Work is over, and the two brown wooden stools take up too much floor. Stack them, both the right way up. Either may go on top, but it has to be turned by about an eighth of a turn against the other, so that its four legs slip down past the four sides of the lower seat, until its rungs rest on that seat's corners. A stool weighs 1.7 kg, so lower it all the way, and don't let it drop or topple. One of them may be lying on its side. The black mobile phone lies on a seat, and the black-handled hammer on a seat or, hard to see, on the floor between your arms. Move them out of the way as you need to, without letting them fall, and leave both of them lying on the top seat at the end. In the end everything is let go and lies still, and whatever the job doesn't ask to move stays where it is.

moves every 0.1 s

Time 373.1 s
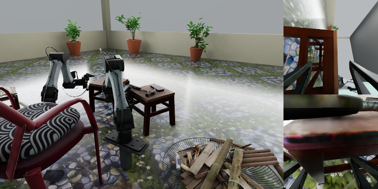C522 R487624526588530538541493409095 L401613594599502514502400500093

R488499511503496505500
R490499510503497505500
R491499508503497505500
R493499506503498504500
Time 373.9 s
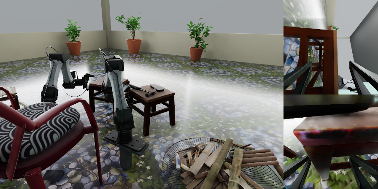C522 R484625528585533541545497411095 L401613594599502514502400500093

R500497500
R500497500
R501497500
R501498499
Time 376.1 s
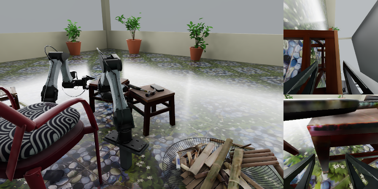C522 R478622524585534541544498410077 L401613594598505520506401491062

R479491475495502498500 L496467499530488511500
R475493473492501498500 L495464497534487513500
R477491464480496505500 L496462494536486513500
R482492454468492511500 L496461493538486514500
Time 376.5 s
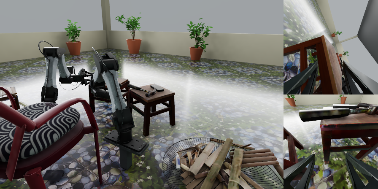C522 R468617519582539542547495412077 L399602593594506534520409463062

R500487446457488518500 L499462488538487513500
R512481444452484521500 L502460484539488513500
R523482442449481523500 L507461476540489513500
R527487440448478523500 L510460471541490513500
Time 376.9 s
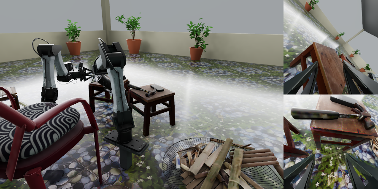C522 R472604507565569533560481422077 L400592586589504545534430438062

R527491439448473523500 L517463461539493512500
R525492438450469524500 L521467456538495511500
R527491443454466526500 L525476451532498510500
R528487450460464528500 L526483451527499509500
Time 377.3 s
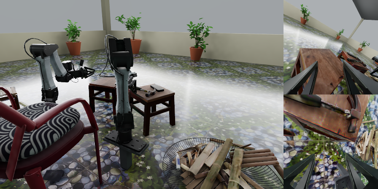C522 R486596492542590511579470446077 L409584570589498545540457419062

R531486462469462528500 L528489452522500508500
R532488469476460528500 L529495453518500508500
R533493477485458526500 L530503455513500508500
R534497485491457526500 L530507457511500508500
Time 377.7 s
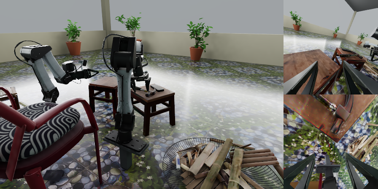C522 R502590484518598501595483475077 L421581552593496537535475410062

R536503495500457524500 L531511460508499507500
R539507504507456524500 L531514462507499507500
R544516514517457522500 L532517465505498507500
R547520524525458522500 L533518467504497506500
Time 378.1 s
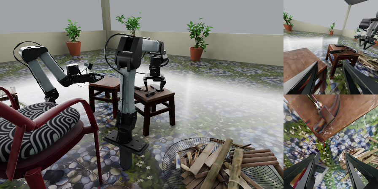C522 R521590482498600510600502504077 L434585535596500529528482406062

R548524533535461520500 L535525471501495508500
R549525541543465518500 L536527475501494508500
R545527544548470516500 L537527484502490509500
R542526545551474515500 L539526490503488509500
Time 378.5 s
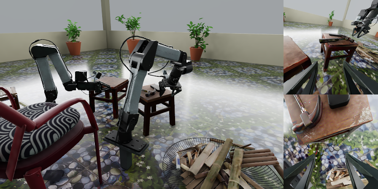C522 R539599487475589538594513531077 L447600522595517527529485406062

R538525545552479514500 L537529500504484511500
R536524544553482514500 L534534507505481514500
R531525540550487514500 L528534514505479514500
R528525536547490515500 L522534517505479515500
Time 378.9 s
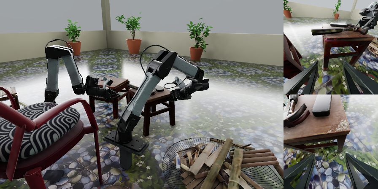C522 R553610497458563565587508548077 L460611521587529539542494410062

R521522530540494514500 L515528517504482512500
R516519524533496513500 L512522515504485510500
R508514515523498512500 L508513510502490506500
R505512510515500510500 L507507506501493503500
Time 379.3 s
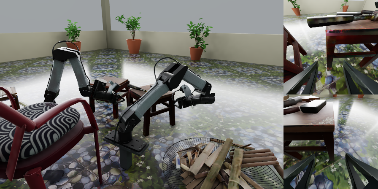C522 R561618504451543576584498554077 L465618523579536550553502415062

R500507504510501510500 L504502503500496501500
R497505501507501510500 L502500502
R496505500505502510500
R496507499504502510500 L501498500
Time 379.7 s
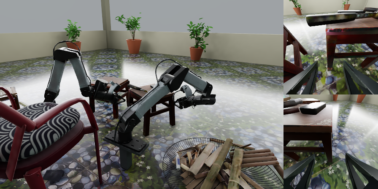C522 R562618505451540577583496555077 L465619524578537551554503416062

R495508499504502510500 L501498501
R495508499504502510500 L501497501
R495508499503502510500 L501497500
R496505499502501507500 L501498500
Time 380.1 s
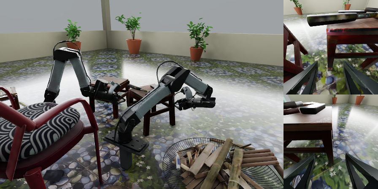C522 R561620504450535579584500554077 L465619524577537552555503417062

R497501500501501505500 L501498500
R498498500
hold
hold
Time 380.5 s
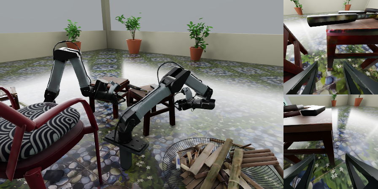C522 R561620505449532580585502553077 L466619524577537552556502417062

hold
hold
hold
R501502503500500498486 L503500500
R501503506500501498486 L505501501501501499500
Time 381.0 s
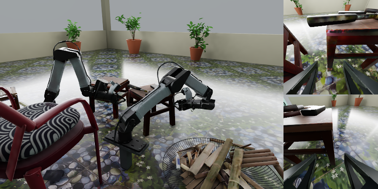C522 R560621504449532580585503553067 L466618524577536552556502417062

R499505509501501497492 L510504504
R499504512501501496500 L513508507
R498499515502501495500 L515509508500502500500
R497493518503500494500 L515507510
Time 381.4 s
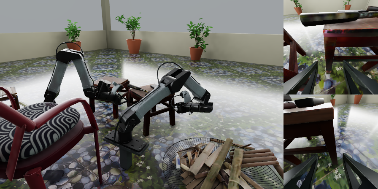C522 R558626505449533580585508552063 L470620526577536553556502417062

R497489519503500494500 L513505509
R500485519504500493500 L513506507
R501484519504501493500 L512506506
R501485518504501493500 L511508506
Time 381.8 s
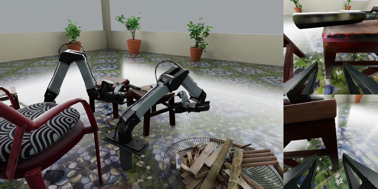C522 R555628508449533579585508551063 L474621528577535553556501417062

R501485519505500494500 L510508507
R501485519505500493500 L510509507501502502500
R500486519505500494500 L510509507501502502500
R499486518504500494500 L510509506500502502500
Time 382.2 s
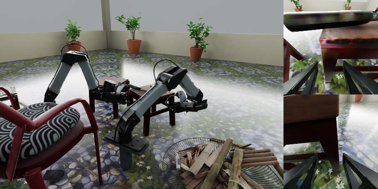C522 R553629511449533579585508551063 L478622530578534553556501417062

R499485517504500494500 L508510506500502503500
R498485516504499494500 L507510506500502503500
R499485513504499494500 L504509504500502503500
R503484510504499494500 L501509502500502502500
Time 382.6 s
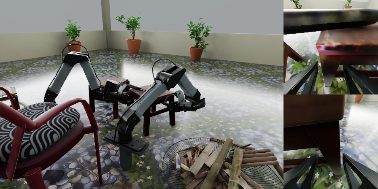C522 R551629514449533579585509552063 L480622532577535553556501417062

R504484508504500493500 L500508501501502502500
R505484508504500493500 L500507500501502502500
R505485508504500493500 L500506500
R505485508504499493500 L500505500
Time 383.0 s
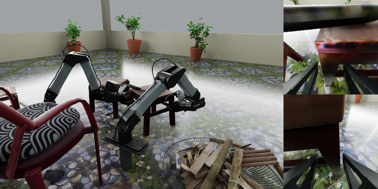C522 R552628514449533580585507551063 L480623532577536553556502417062

R504486507503499494500 L500504501
R503489505502500496500 L500503501
R503494503502500497500
R503498501
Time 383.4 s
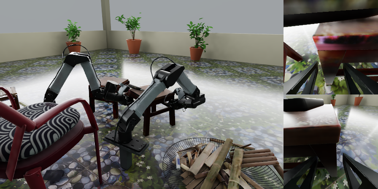C522 R552625516450533580585502552063 L480624532577536552555503416062

R501502500
R501502499
R501502499
R501502499
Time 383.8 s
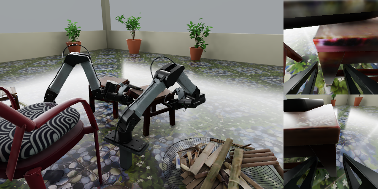C522 R552625516450533581585501552063 L480624532578536552555502416062

R501502499
R500502499
R500502499
R500502499
R500502499
R500502500
R499502500499500500460 L499501499499500500460
R499502500499500501460 L499501499499500500460
R499503499499500501460 L500501499499500500460
